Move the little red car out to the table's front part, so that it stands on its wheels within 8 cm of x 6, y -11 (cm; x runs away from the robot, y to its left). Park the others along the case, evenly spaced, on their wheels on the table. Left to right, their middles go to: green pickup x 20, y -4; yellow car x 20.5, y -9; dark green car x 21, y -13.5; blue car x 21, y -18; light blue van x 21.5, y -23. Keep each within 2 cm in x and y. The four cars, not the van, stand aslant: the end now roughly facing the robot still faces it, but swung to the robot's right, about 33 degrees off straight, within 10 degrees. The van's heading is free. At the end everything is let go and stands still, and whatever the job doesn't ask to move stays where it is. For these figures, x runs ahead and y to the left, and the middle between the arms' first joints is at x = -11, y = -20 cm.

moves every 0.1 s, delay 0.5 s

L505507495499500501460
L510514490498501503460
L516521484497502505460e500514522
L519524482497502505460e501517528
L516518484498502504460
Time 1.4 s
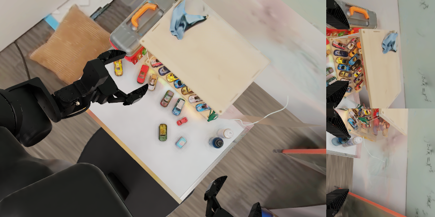C585 R555712217552558562577498437106e471641116 L482709301569554547557498418105e374644225

L516518484497502505469
L518522483496502506482e513519518
L519522483496502506493e514520520
L519523483497503506500
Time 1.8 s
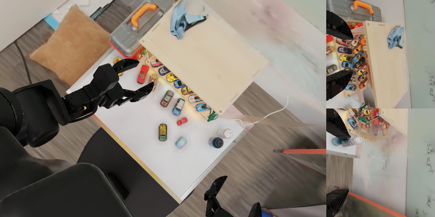C585 R555712217552558562577498437106e471641116 L487717295566561544556499417053e376649230

L521524482496503507500
L519523482496502507500
L520522484496502506500e524519515
L520525482496502507500e525519517
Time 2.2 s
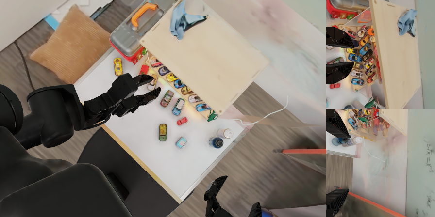C585 R555712217552558562577498437106e471641116 L493725289562568540555500416029e380655235

L519523485497503507500
L520523482496503506500
L519525483496502507500
L518524483496502507500e528513512
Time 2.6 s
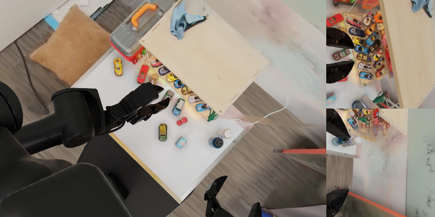C585 R555712217552558562577498437106e471641116 L500735282555576534553500415028e390663238

L517522485497502505500e525511516
L514521489498502505500
L512518489498501504500
L511514490498501503500
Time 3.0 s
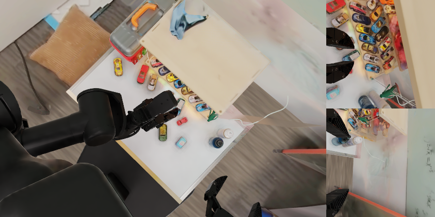C585 R555712217552558562577498437106e471641116 L507746275548583528549501413028e400669242

L506509494e508503516
L505507496e505503519
L504508499501501502500
L505508495
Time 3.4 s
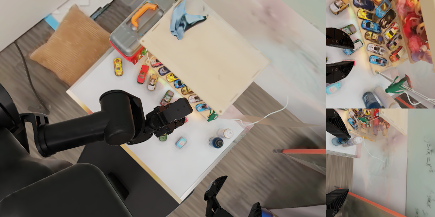C585 R555712217552558562577498437106e471641116 L513754270543587524548500412028e409673246

L505506495499501501500
L504506496e504501515
L504506497e504501517
L503507499500501501500
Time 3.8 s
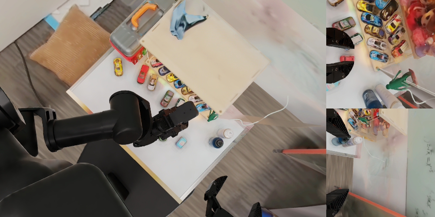C585 R555712217552558562577498437106e471641116 L515758268540589523547501412028e413674250

L502504497
L502501498
Le501500507
Le501500507
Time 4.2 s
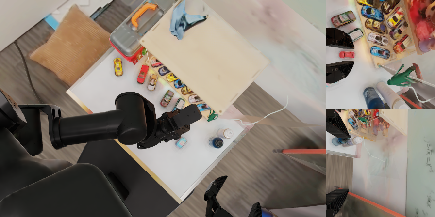C585 R555712217552558562577498437106e471641116 L516760266540589522547501412028e416674252

hold
hold
hold
hold
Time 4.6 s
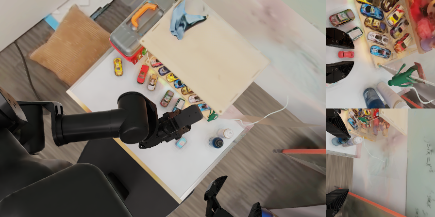C585 R555712217552558562577498437106e471641116 L517761265539590521547500412028e417675254

hold
hold
hold
hold
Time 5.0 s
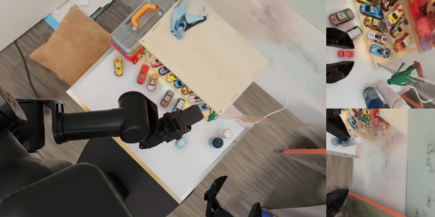C585 R555712217552558562577498437106e471641116 L517761265539590521546500411028e417675255

hold
L499504501
L498509501
L498514501
L499514500e504500511
L500512500e504500513
L500510501
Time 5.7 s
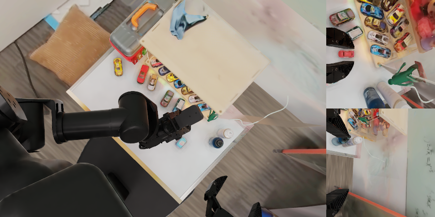C585 R555712217552558562577498437106e471641116 L517762265539590521547500412028e417675256

L501508500
L500508499
L501507499
L501507499e504500510
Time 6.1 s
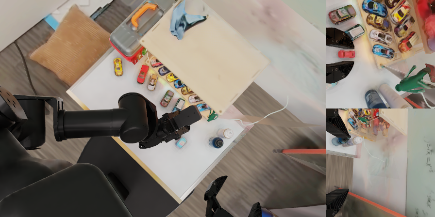C585 R555712217552558562577498437106e471641116 L516768266539590521547500412028e418675258

L502505499e504500512
L500503502
hold
hold
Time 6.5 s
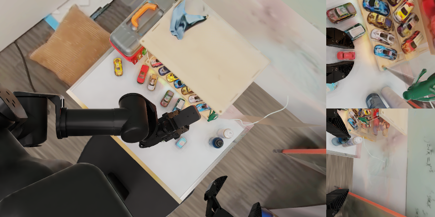C585 R555712217552558562577498437106e471641116 L516771266539590521547501412028e418675260

hold
hold
L501500499500500500481
L501500499500500500481
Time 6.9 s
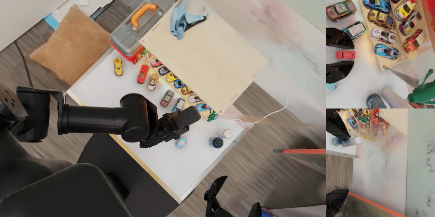C585 R555712217552558562577498437106e471641116 L516772266539590521547501411028e419675262

L501500499500500500486
L501500500500500500492
L500500500500500500492
L500500500500500500492
L500492500
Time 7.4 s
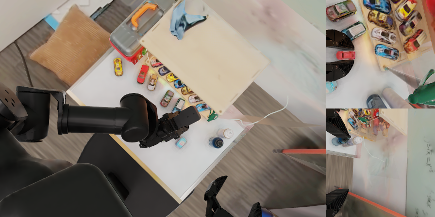C585 R555712217552558562577498437106e471641116 L516772266539590521547501411018e419675262

L500484500
L500488500
L499496500
L498500500
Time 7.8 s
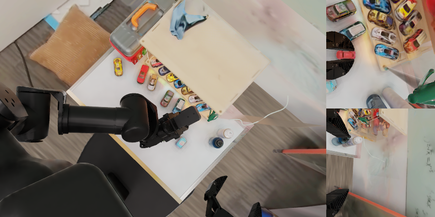C585 R555712217552558562577498437106e471641116 L517772266539590521547501411018e419675262

hold
hold
hold
hold
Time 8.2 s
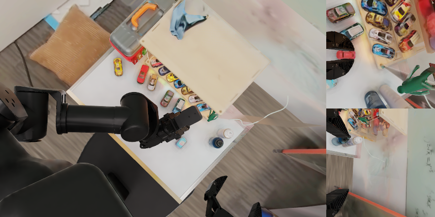C585 R555712217552558562577498437106e471641116 L517768265539590521546500411018e418674262

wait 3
L498495500
L497489500500501500490
L486492503500505500490
L475497506500507500490
L465500504500509501490
L465499499500511500490
L465499499500511500490
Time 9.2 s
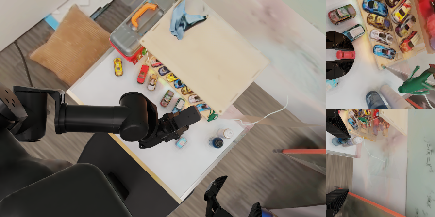C585 R555712217552558562577498437106e471641116 L516766265539590521546501411018e415674263

L466499493500511500490
L469499488500510500490
L472500486500509500490
L483500491500506500490
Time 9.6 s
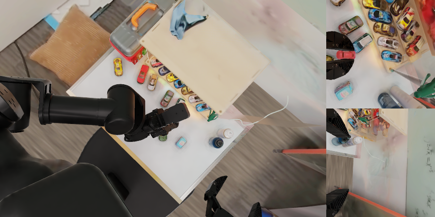C585 R555712217552558562577498437106e471641116 L504765267541590516535501406018e406670270

L488502492499504500490
L489504492499504499490
L490504494
L494507497
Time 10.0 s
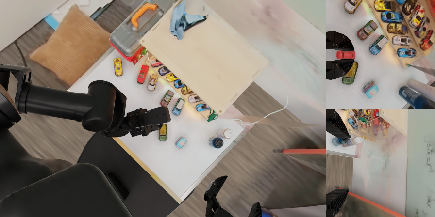C585 R555712217552558562577498437106e471641116 L491765265543590510521501402018e396665276

L499510499
L499510499
L501506499
L501505500
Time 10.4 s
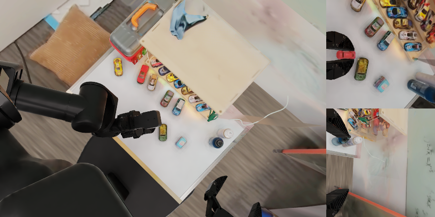C585 R555712217552558562577498437106e471641116 L486766262544590507516500401018e393663277

L501507499
L502508499
L502507499
L502504500
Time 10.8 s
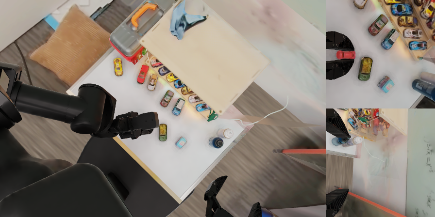C585 R555712217552558562577498437106e471641116 L485769262543590507516500401018e393663277

hold
hold
hold
hold
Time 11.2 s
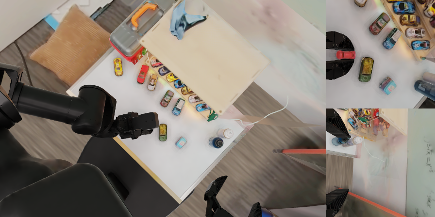C585 R555712217552558562577498437106e471641116 L485772262543590507516500401018e394664276

hold
hold
hold
R495506508499499501460 L500500500500501500514
R489511516498499501460 L500500500500501500510
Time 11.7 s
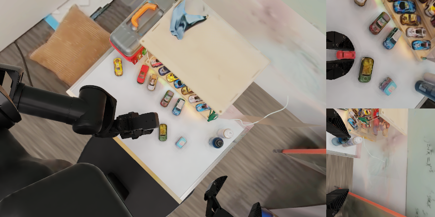C585 R555712217552558562577498437106e471641116 L486772262543590507516500401018e394664276

R485515523498498502460e519515502 L499500501501500500508
R482518527498498503460e523518503
R484516525498497502473
R483516526498497502483 L499493499
R483518526497497502493 L499486499
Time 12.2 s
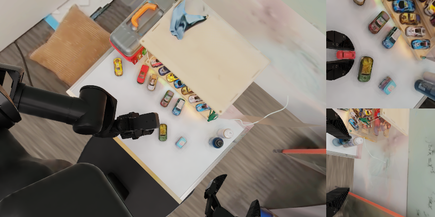C585 R553714220552560561578497437087e473643117 L486772262544590507515500401026e394664276

R481518528497497503500e517521515 L501482500
R489510518e517513506 L501488501
R490510519498497501500 L501487502500499499500
R485517522497497502500 L499482504501498498500
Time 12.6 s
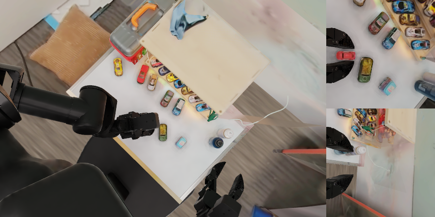C585 R547721229548563560580497440046e479650120 L486771262543590508515501401027e394664276

R482519528497497503500 L500479505501498497500
R489511518498498502500e513512512 L500487502
R490510518498498502500e515512512 L501482509501497496500
R487516522496497502500 L500473516502494494500
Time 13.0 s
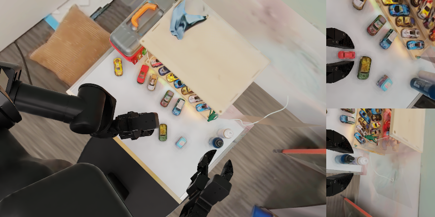C585 R541727237544567559582497442045e483657125 L486765262544590508516501401027e391662278

R482519528497497503500 L498468520503493493500
R489510518 L499481511502496495500
R489512517498498501500e514510514 L498482511502496495500
R486517522496497502500e517513522 L498474517502493493500
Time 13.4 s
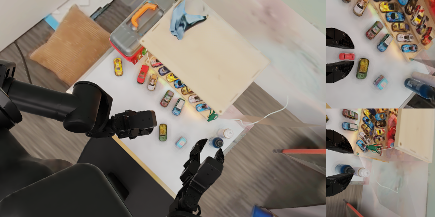C585 R536733245540571557583497445045e486662132 L486758264547588510519501402027e387659279

R484519527496496502500 L498469521503492491500e480482499
R490510518498498501500 L498482512502496495500e487489496
R489512517498498502500 L497483511502496495500
R486518521497498502500e514509524 L498474519503493492500
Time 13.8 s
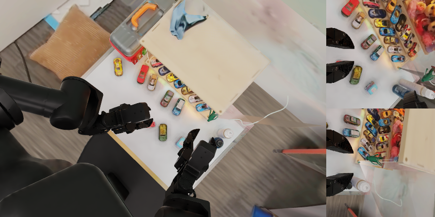C585 R530740253536575556585498447045e489667140 L485749270553583517526502404027e381653281

R483520526497497503500e517509529 L497470522503492491500
R492512517498497501500 L497482512502495495500
R491512516498498501500 L498482512502495496500
R486518520497498502500 L498475518502494493500
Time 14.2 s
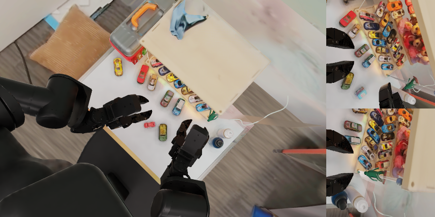C585 R525746261532578554587498450045e493671149 L485739277560577524534503406027e376648281

R483520525497498502500e514505531 L498470523503493491500
R487517522498498501500e518504526 L496472522503493492500
R493514516498497500500 L497474519503494493500
R493511512 L498479517502495495500
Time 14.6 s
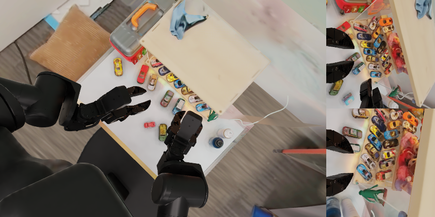C585 R520752269528581552588499453045e497674158 L484730283564570532543502410027e371642282

R493507510 L498483514501496496500
R496505506e514500508 L499489509501497497500e496495498
R498502503e519500504 L499492507e497497497
R504501501 L500491507501499499500
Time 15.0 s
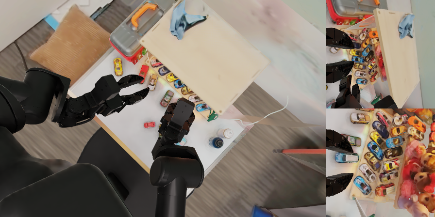C585 R514760277525583549590499456045e500675167 L483718292568560541552500414027e368636284

R501500500 L500491507501499498500
L499493506
Re514499501 L499494505500499499500
Re516499502 L500493505
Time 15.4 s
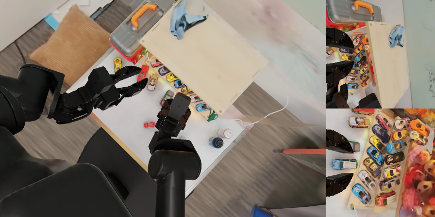C585 R512762279524584549590500455045e502675171 L482714296569557545555499417027e367633285

R503500501 L500493505501498499500
L500494505
R498501499 L500496503
Re510499501 L500498502
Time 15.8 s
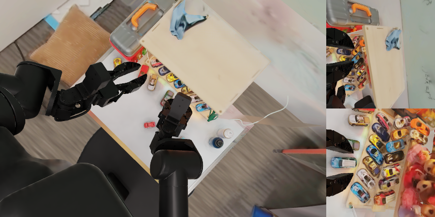C585 R512762279524584549589501455045e505675171 L482711299569556546556499417027e366631286

Re509499501
R502500500
hold
hold
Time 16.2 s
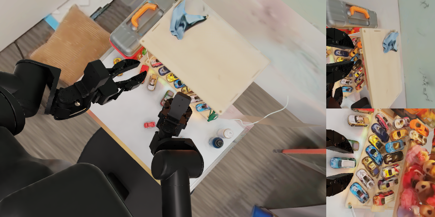C585 R512762280524583550590500456045e508675172 L482709300569555547557499418027e366630287

hold
hold
hold
hold
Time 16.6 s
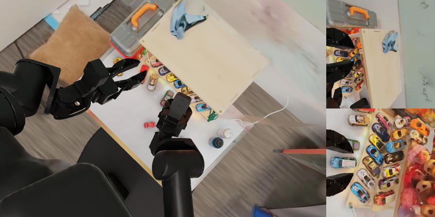C585 R513762279524583549590500456045e510675172 L482709301569555547557499418027e366630287

hold
R500507500
R500514500
R499510500
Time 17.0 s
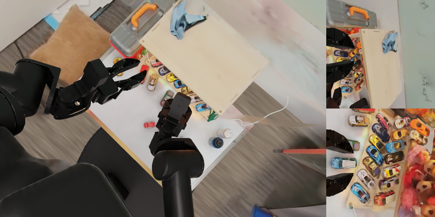C585 R512762279524584549590500456045e510675172 L482709301569555547557499418027e366630287

R499508500e508499506
R499508502e509499507
R502510499
R500509500
R498505501
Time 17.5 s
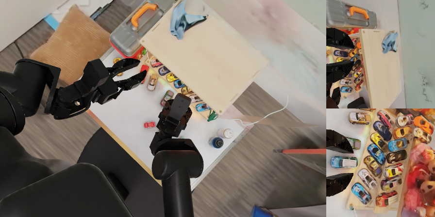C585 R513766279525584549590500456045e510675173 L482709301569555547557499418027e366630287

R498504502
R499506502e507499506
R499507501e509498507
R501505500
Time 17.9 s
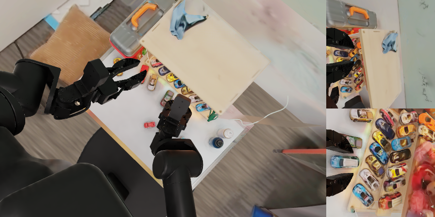C585 R513769279525584549590500456045e512674175 L482709301569555547557499418027e366630287

hold
hold
hold
hold
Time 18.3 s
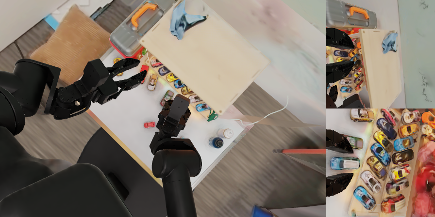C585 R512772279524584549590500456045e513674176 L482709301569555547557499418027e366630287

hold
hold
hold
hold
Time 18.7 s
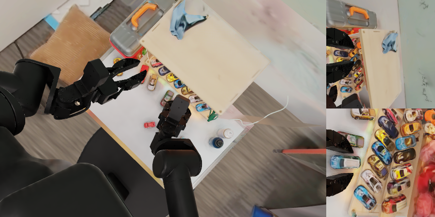C585 R512772279524584549590500456045e514674177 L482709301569555547557499418027e366630287

R500500500500500500472
R500500500500500500472
R500500500500500500478
R500500500500500500489
R500500500500500500489
R500500500500500500489
R500492500
R500484500
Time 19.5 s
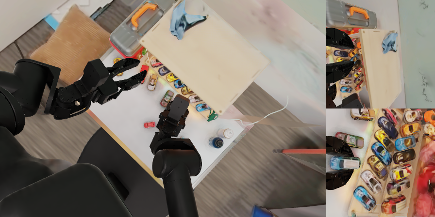C585 R512772279524584549590500456028e514674176 L482709301569555547557499418027e366630287

R501488500
R502496500
R501501498
hold
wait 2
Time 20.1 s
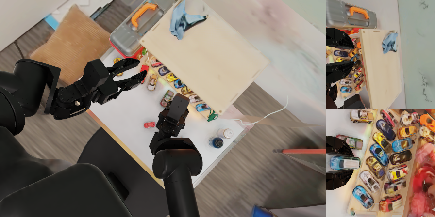C585 R512768280524583550590500456028e515674175 L482709301569555547557499418027e366630287

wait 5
R502499489499497500490
R504499478499493500490
R508499477500492500490
R508499482500492500490
R512498490500493500490
R514498495501494500490
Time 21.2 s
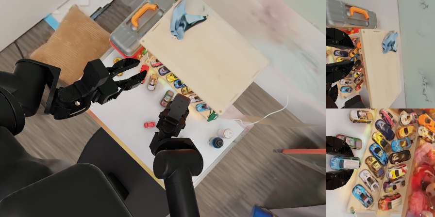C585 R513768278524584549590500457028e516674173 L482709301569555547557499418027e366630287

R513498498501496500490
R509502499500497500490
R505504500500497500490
R504505499
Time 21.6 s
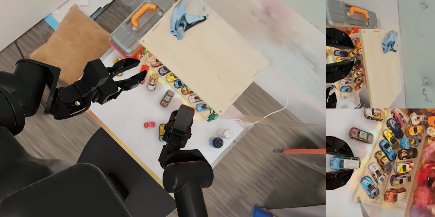C585 R516768270518584551595500467028e523672166 L482709301569555547557499418027e366630287

R502506499
R500507501
R499507501
R499507501
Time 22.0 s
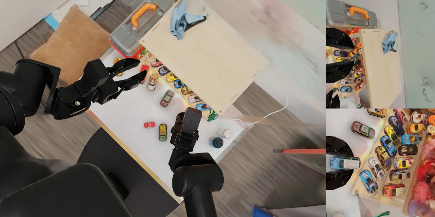C585 R520768269515584552596500472028e527671165 L482709301569555547557499418027e366630287

R499504501
R499501502
R499500502
hold
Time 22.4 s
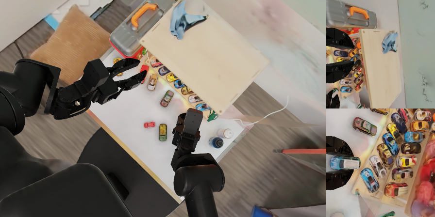C585 R521771269515584552596500472028e527671166 L482709301569555547557499418027e366630287

hold
hold
hold
hold
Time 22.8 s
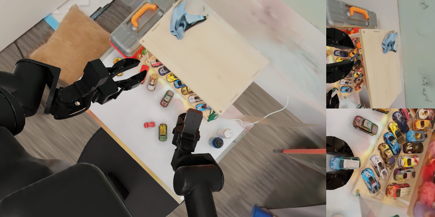C585 R521772269515584552596500472028e527671166 L482709301569555547557499418027e366630287

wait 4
R500500500500499500514 L500500500500500500516
R500500500500499500509 L500500500500500500516
R501500499500500500507 L500500500500500500512
L500500500500500500505
hold
hold
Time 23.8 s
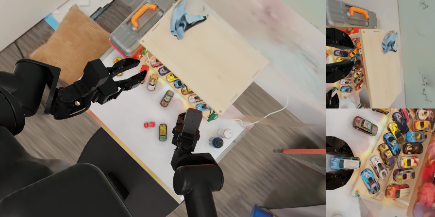C585 R521772269514584552596500473029e527671166 L482709301569555547557499418031e366630287

hold
hold
L504510496498498501500
L508521493497496502500
